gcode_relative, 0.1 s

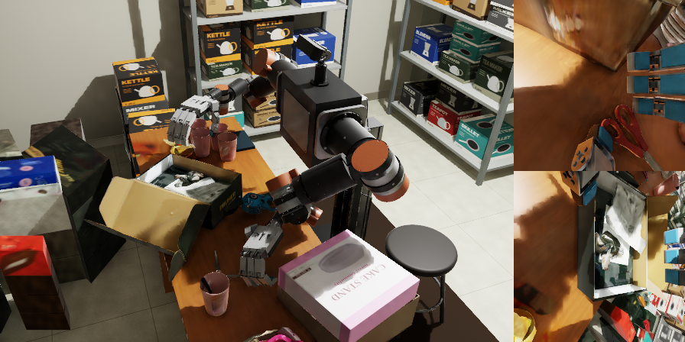R 393 -313 251, 5 15 -99, -98 -17 -7, 126, tips -101 -37 149, -153 -186 136, -124 -205 134, -97 -224 130. L 362 342 39, -25 25 -94, 38 91 14, 41, tips -100 64 137, -106 126 140, -71 128 132, -43 141 126. Camera 786 1472 1305, -28 -78 -56, -94 34 0

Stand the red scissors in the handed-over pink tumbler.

T1 G91 G1 X0.0 Y0.0 Z0.0 A0.0 B0.0 C0.0 S128.2
T2 G91 G1 X-0.3 Y-2.1 Z11.2 A1.0 B2.9 C-1.0 S40.1
